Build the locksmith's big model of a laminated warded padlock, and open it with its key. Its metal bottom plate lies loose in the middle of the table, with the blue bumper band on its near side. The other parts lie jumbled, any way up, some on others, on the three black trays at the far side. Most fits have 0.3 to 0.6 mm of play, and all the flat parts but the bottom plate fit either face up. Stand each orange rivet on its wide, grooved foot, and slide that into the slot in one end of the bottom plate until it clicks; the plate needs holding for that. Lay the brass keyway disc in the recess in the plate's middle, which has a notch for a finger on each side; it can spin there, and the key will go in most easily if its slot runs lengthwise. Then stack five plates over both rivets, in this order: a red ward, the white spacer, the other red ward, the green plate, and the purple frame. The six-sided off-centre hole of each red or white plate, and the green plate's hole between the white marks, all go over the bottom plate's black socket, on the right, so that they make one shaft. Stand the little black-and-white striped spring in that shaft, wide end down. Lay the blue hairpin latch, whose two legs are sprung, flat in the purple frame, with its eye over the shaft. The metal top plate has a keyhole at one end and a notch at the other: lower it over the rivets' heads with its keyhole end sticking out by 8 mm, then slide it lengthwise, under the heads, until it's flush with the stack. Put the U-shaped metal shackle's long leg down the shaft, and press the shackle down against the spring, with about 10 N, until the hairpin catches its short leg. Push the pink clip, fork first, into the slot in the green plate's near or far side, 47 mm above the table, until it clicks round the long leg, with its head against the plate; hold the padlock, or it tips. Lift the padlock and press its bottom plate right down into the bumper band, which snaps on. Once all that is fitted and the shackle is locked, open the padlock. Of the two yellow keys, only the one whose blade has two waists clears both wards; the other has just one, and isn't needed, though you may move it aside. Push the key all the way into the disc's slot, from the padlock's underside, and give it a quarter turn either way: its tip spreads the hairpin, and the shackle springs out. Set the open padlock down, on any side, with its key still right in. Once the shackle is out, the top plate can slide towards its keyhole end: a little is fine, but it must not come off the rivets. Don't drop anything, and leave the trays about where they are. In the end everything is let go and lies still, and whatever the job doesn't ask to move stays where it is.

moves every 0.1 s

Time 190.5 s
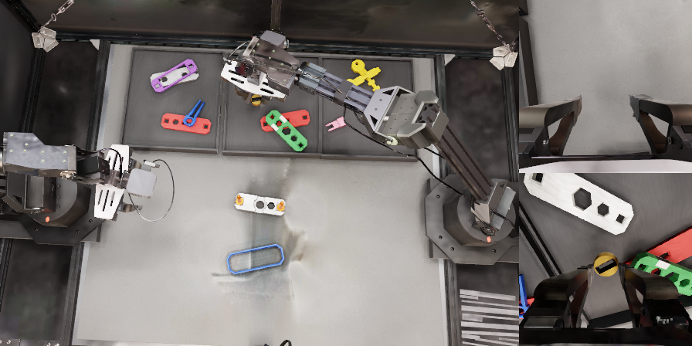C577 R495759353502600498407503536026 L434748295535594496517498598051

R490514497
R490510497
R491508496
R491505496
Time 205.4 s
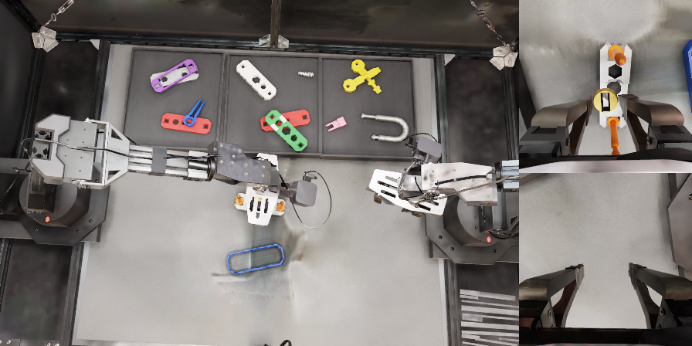C577 R569747288500600499407501536049 L498761296502600501514498599028

L497511490
L497511490
L497510490
L497506490
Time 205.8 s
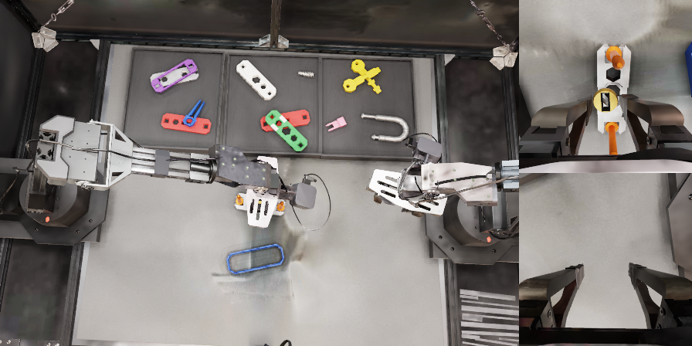C577 R569747288500600499407501536049 L498764295502600501515498599028

L497503492
L496503492
L496502493
L498502493
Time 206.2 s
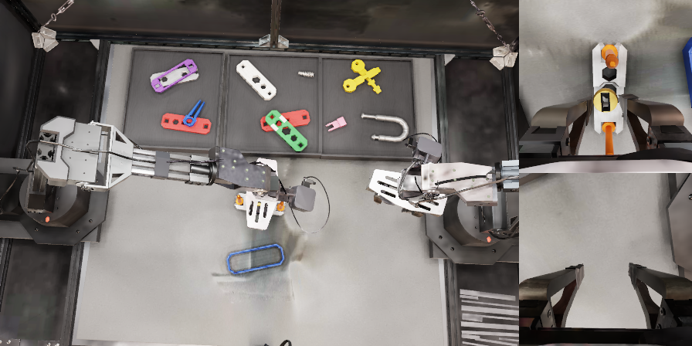C577 R569747288500600499407501536049 L497764294502600501516499599028

L499501496
hold
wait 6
L500502500
L502504500
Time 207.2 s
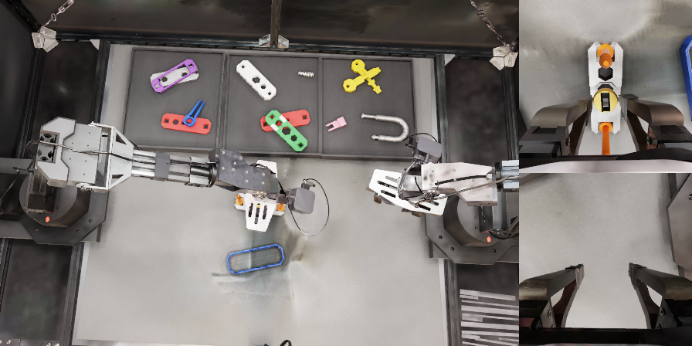C577 R569747288500600499407501536049 L497765293501600501516499599028

L502505500
L501506500
L502504500
L502503500
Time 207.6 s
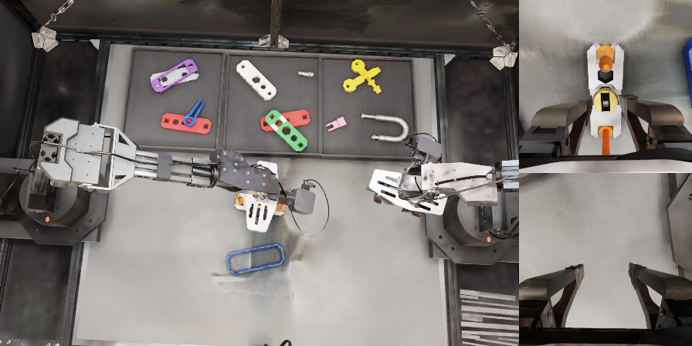C577 R569747288500600499407501536049 L497766293501600501516499599028

L501503501
L500503501
L500503501
L499502500
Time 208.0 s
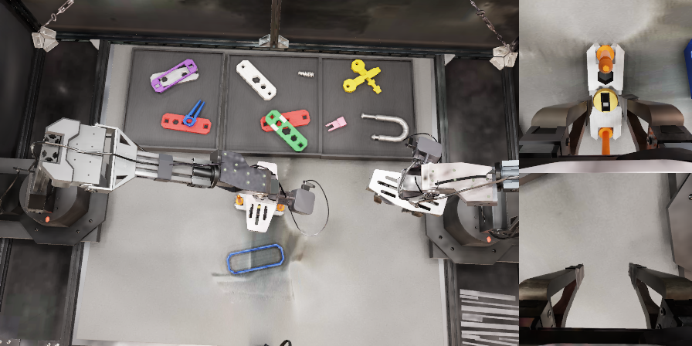C577 R569747288500600499407501536049 L497767293501600501516499599028

L500502500
L501502499
L502502500
L503502500
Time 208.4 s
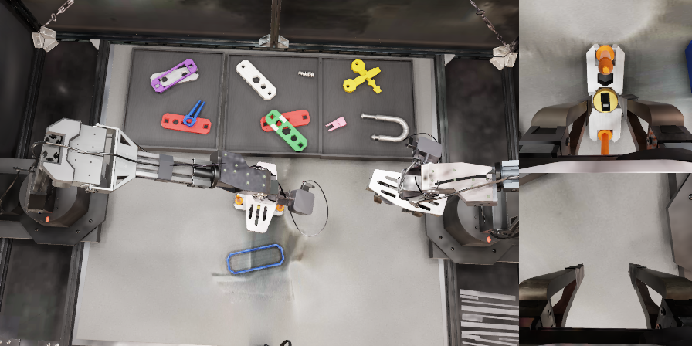C577 R569747288500600499407501536049 L497768293501600501516499599028

L502502500
L502501501
L501502500
L501503500
L501502501
L500502501
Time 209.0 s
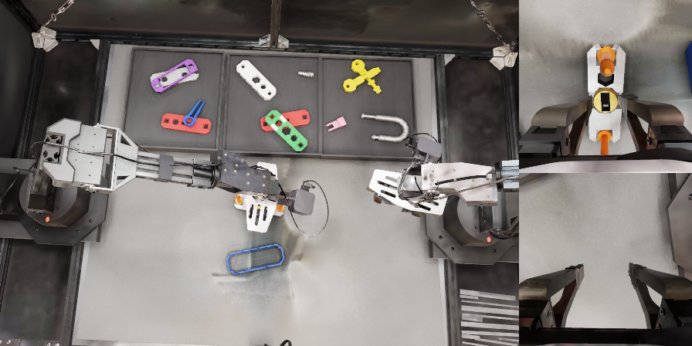C577 R569747288500600499407501536049 L497768293501600501516499599028

L500503500
L500503500
L501503500
L500502501
L500503500
hold
L500501501500500501514
L499502500501500501510
L500501499501500501507
L501497499
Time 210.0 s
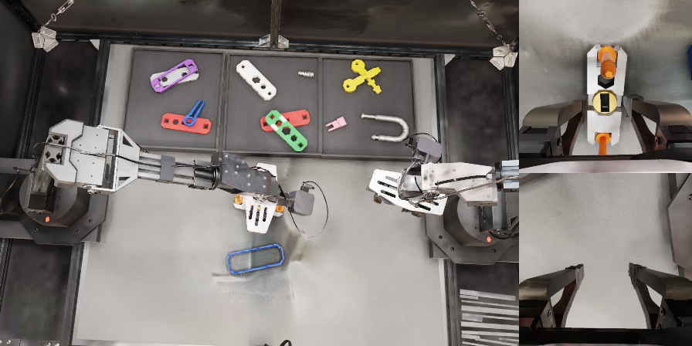C577 R569747288500600499407501536049 L497769293500600501516499599037

L501497501
L502497501
L503496501
L502496501
L502497500
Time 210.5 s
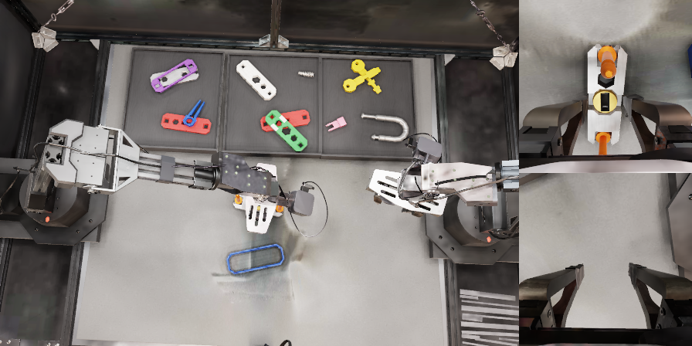C577 R569747288500600499407501536049 L497769293500600502516498599036

L502498501
L502499500
hold
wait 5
L500475500
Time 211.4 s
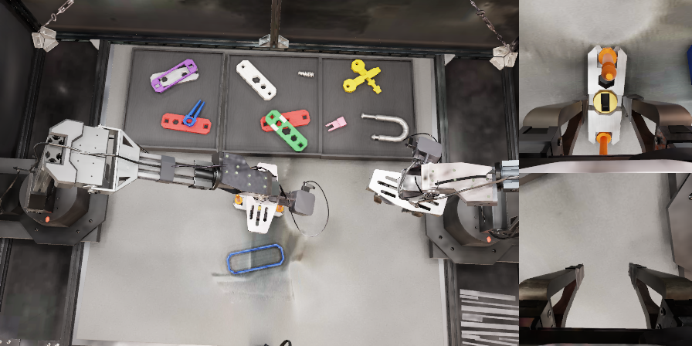C577 R569747288500600499407501536049 L497768293500600502515498599036

L500451500
L498437503500495499500
L496435505500489498500
L487452515500484499500
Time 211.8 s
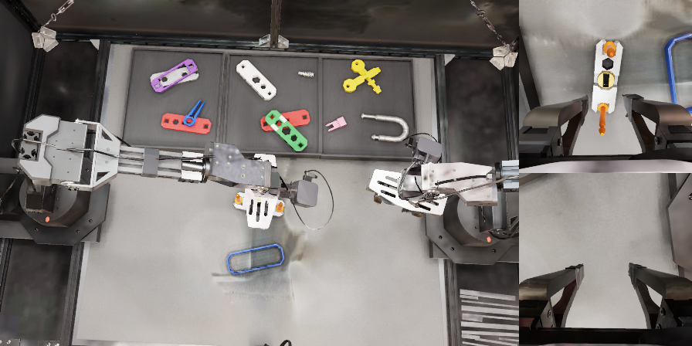C577 R569747288500600499407501536049 L496750293500600502507498600036

L479467525500482499500
L479480527500484500500
L474491531500484501514
L470498532500484501514
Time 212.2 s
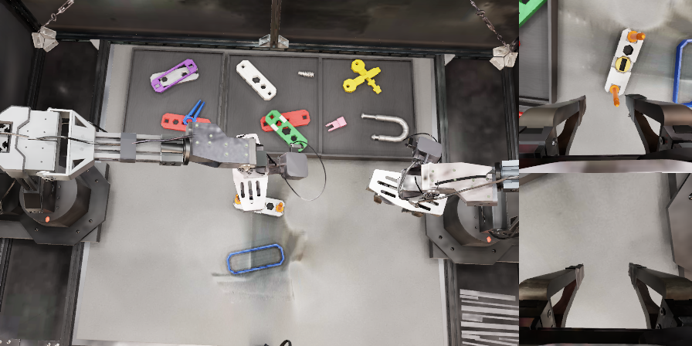C577 R569747288500600499407501536049 L490742301501600502488498599045

L472500530500485501508
L471502532500484501500
L469503532500483501500
L471503531500484501500
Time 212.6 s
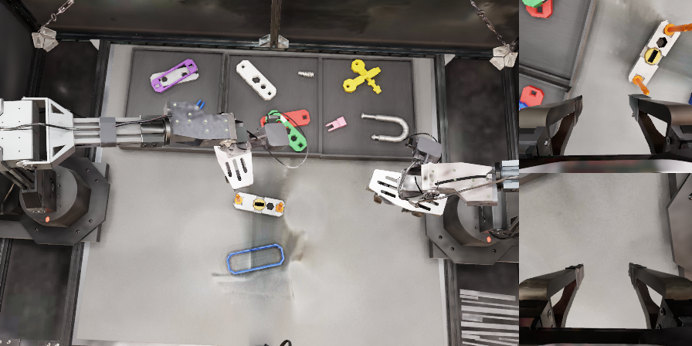C577 R569747288500600499407501536049 L482742311501600502469498595050

L471502532500484501500
L469503532500483501500
L471503529500484501500
L470503530500484501500
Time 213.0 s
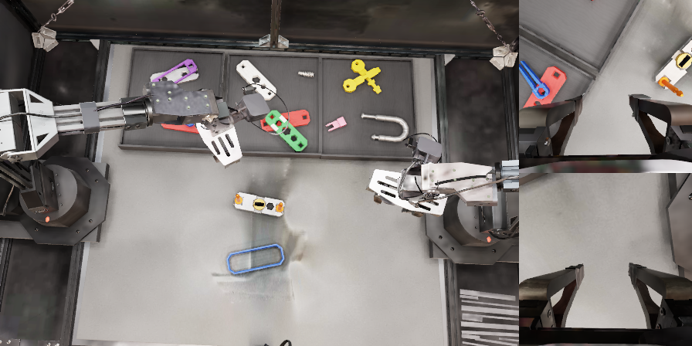C577 R569747288500600499407501536049 L473742321501600502452498588050

L469503531500484501500
L471503529500485501500
L470504529499484501500
L468505530499483502500
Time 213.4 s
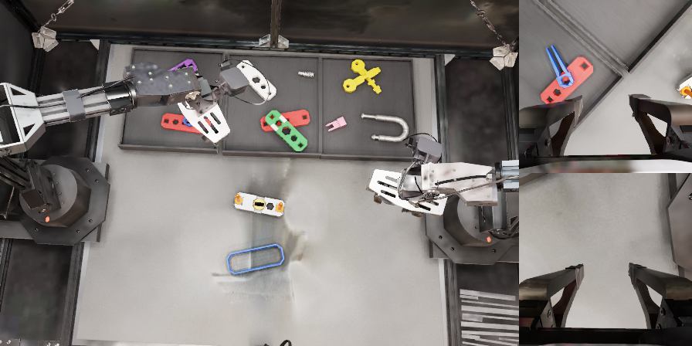C577 R569747288500600499407501536049 L465741331501600502436499577050

L470505529499484501500
L471515526499483502500
L473522524499482501500
L475523520499485501500
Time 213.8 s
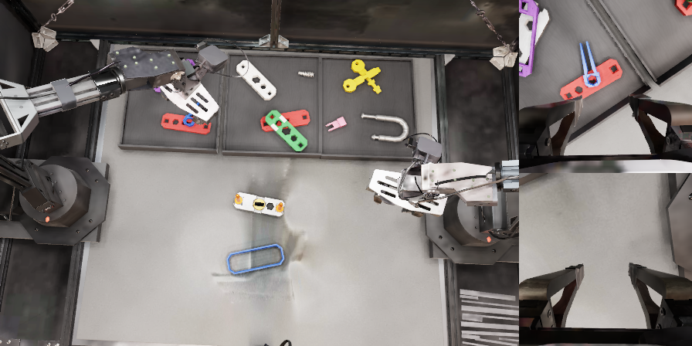C577 R569747288500600499407501536049 L458744340501600503422499563050

L482527512499490502500
L489529505499494502500
L492529501498496503500
L492525500498497503500
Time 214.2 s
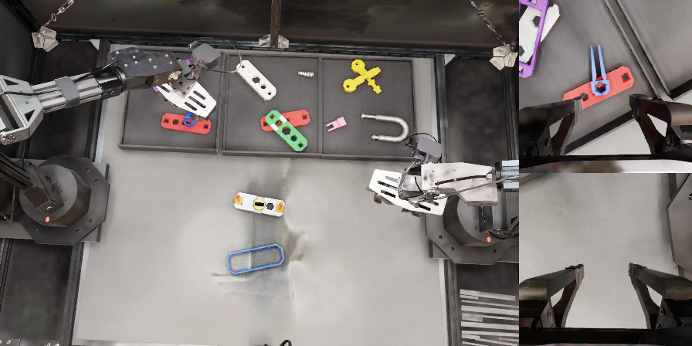C577 R569747288500600499407501536049 L457751343501600503418499557050

L491522500498497503500
L490520500498498503500
L491518500498498502500
L491517500498498502500
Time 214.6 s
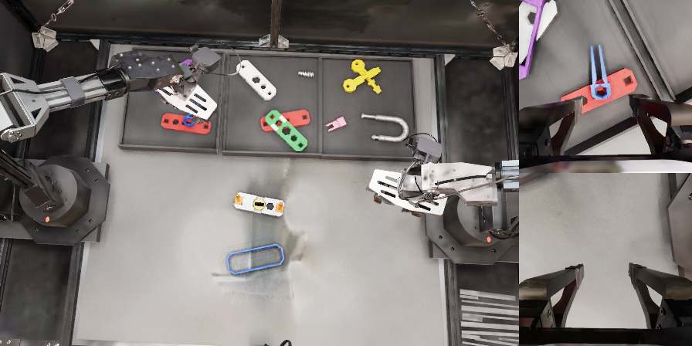C577 R569747288500600499407501536049 L456755343501600503417499556050

L492517500499498502500
L492517499498498503500
L492514499498498503500
L491511499498499503500
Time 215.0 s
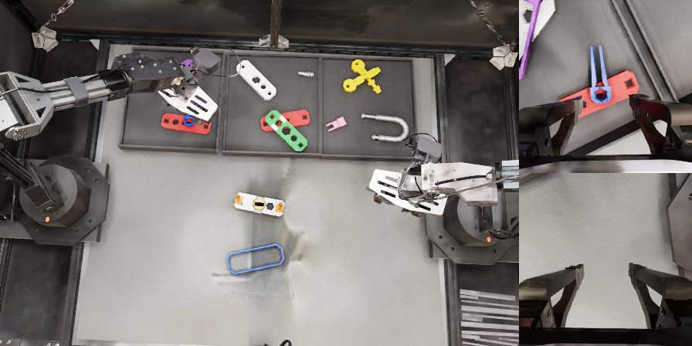C577 R569747288500600499407501536049 L456757343501600503417499555050

L491509499498499502500
L492508499
L491509499498499503500
L492508499499499503500
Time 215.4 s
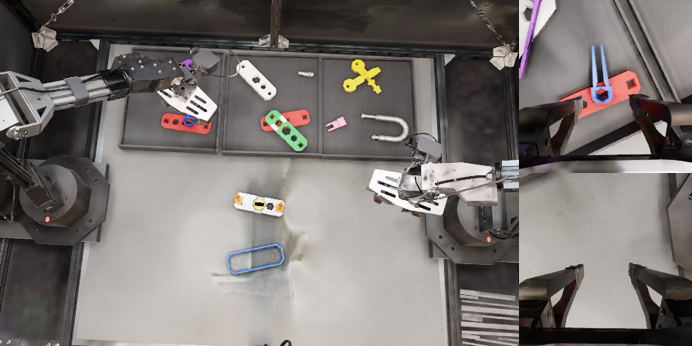C577 R569747288500600499407501536049 L456758343501600502416499555050

L493506499
L495504499
L498502500
hold
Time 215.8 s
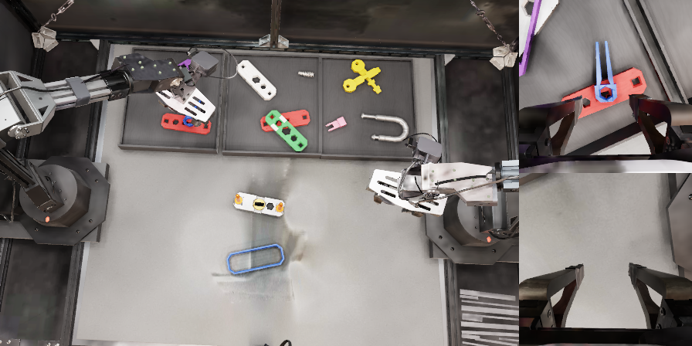C577 R569747288500600499407501536049 L454759343499600502416498555050

hold
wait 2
L500505500
L500509500
L500510500
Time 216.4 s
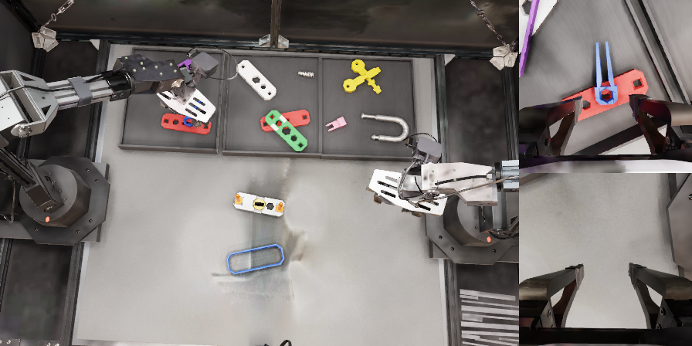C577 R569747288500600499407501536049 L454761343499600502416498555050

L499509500
L500508500
L500508500
L500508499
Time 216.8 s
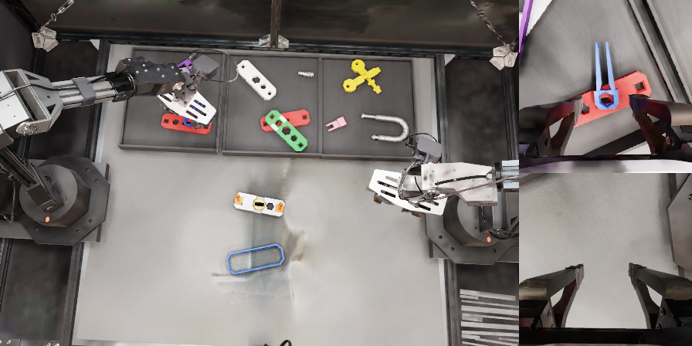C577 R569747288500600499407501536049 L454764343499600502416498555050

L500506500
L500505500
L500504500
L500502500
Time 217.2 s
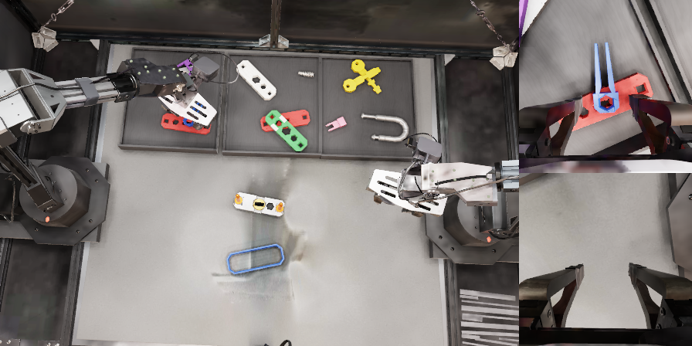C577 R569747288500600499407501536049 L454766343499600502416498555050

hold
hold
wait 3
L499500500500500500460
L499500499499500500460
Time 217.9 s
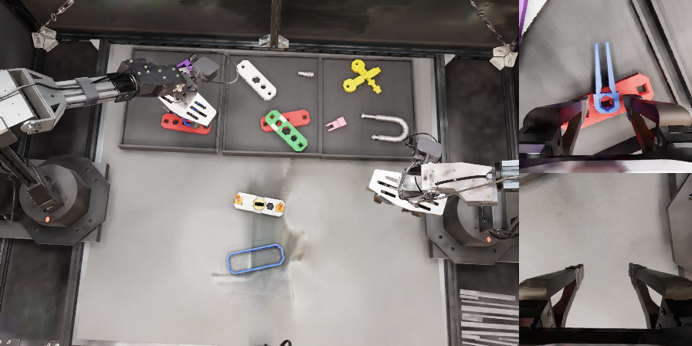C577 R569747288500600499407501536049 L454766343499600502416498555032

L500500500500500499464
L500500500500500500474
L501499500500500500474
L500499500500500500474
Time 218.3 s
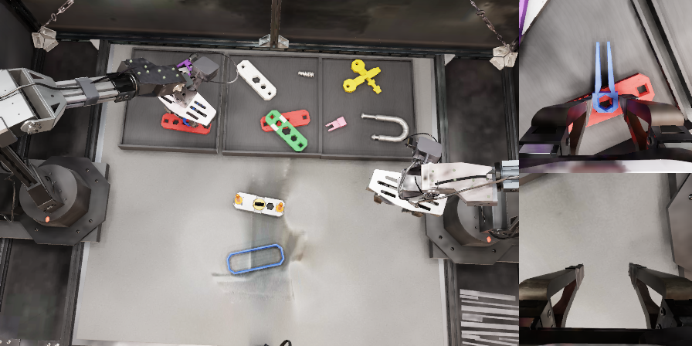C577 R569747288500600499407501536049 L454766343499600502416498554027

hold
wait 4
L501481503
L502463507
L507467523
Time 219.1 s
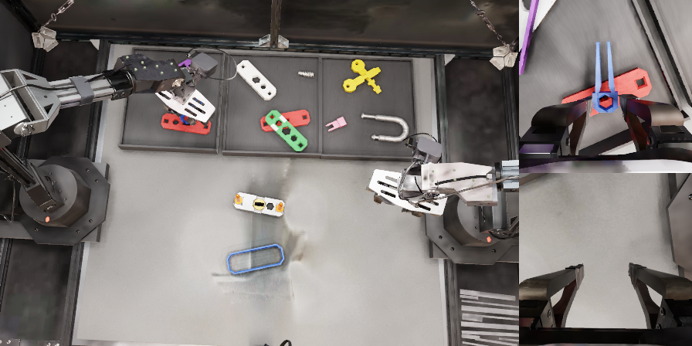C577 R569747288500600499407501536049 L454760344497600500416497554027

L510481536
L509492537
L506507525
L506514515
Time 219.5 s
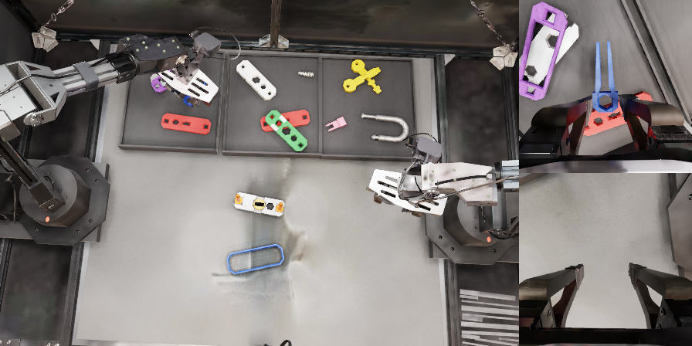C577 R569747288500600499407501536049 L456759353498600501416498554027

L506516509
L505515508
L504512507
L503510507
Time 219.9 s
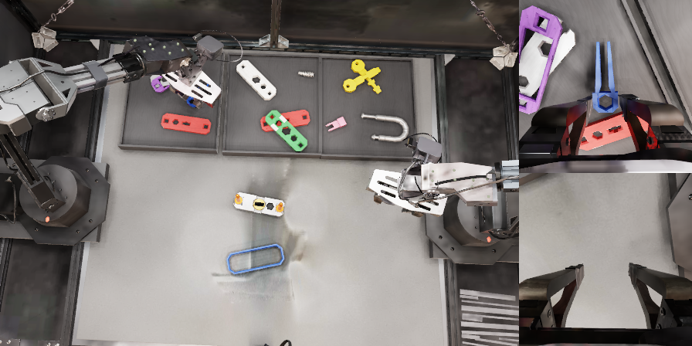C577 R569747288500600499407501536049 L456764354498600501416498554027

L503509506
L503506505
L503505505
L502506503
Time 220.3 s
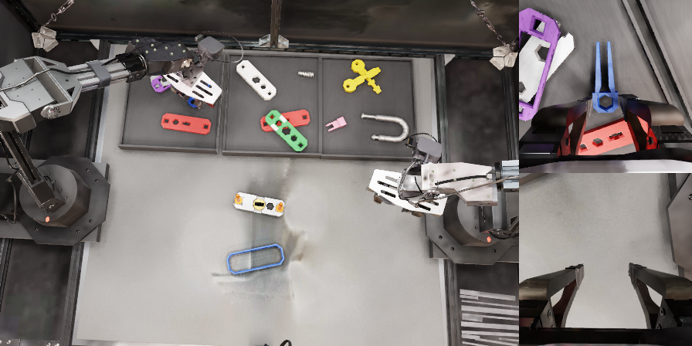C577 R569747288500600499407501536049 L457766355498600501416498554027

L502506504
L501507503
L502505502
L501504502
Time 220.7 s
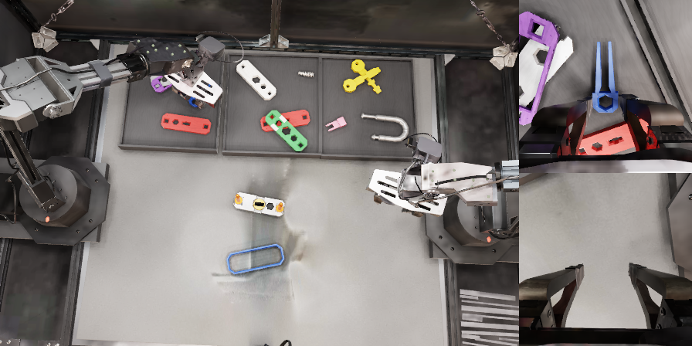C577 R569747288500600499407501536049 L457767356499600502416498554027

L500504501
L501503500
L501503501
L500503500
L500501500
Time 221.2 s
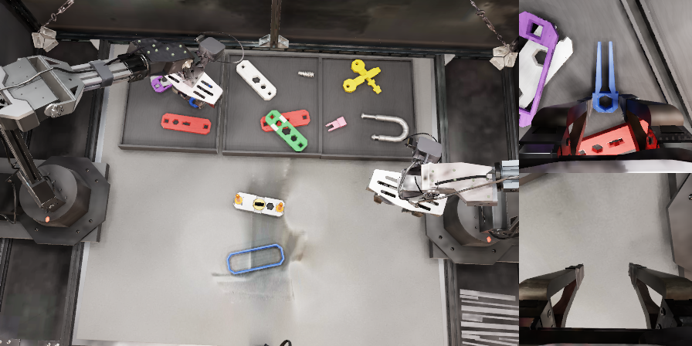C577 R569747288500600499407501536049 L457768356499600502416498554027

hold
hold
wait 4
L500500500500500500524
L500500500500500500524
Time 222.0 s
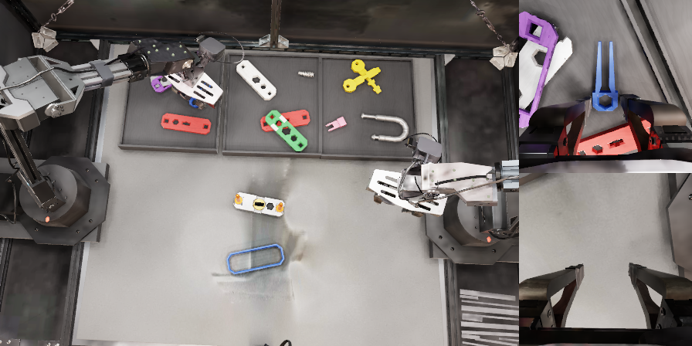C577 R569747288500600499407501536049 L457768356499600501416498554038

L501500500500501500519
hold
hold
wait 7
L499489499500505500500
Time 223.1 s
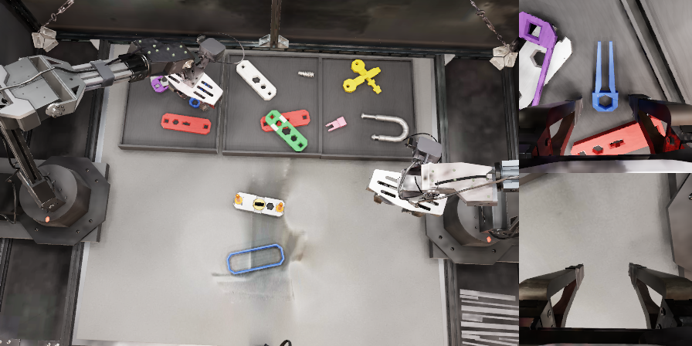C577 R569747288500600499407501536049 L457768356498600501417498556049

L500480498500510500500
L500479496500516499500
L500483494501519499500
L499489491501520499500
